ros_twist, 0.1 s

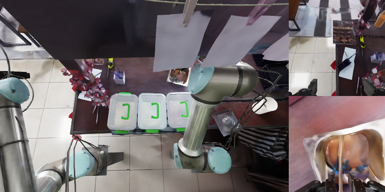R 616 -242 82, -27 15 -95, -50 -86 0, 28. L 366 557 523, 46 -1 -89, 0 -100 1, 88. Camera 47 20 1094, 35 0 -94, -2 -100 0

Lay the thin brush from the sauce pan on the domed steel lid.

right_twist: {linear: {x: -0.008, y: 0.004, z: -0.032}, angular: {x: 0.00, y: 0.00, z: 0.00}}
right_gripper: {position: 0.028}
left_twist: {linear: {x: 0.000, y: 0.000, z: 0.000}, angular: {x: 0.00, y: 0.00, z: 0.00}}
left_gripper: {position: 0.088}
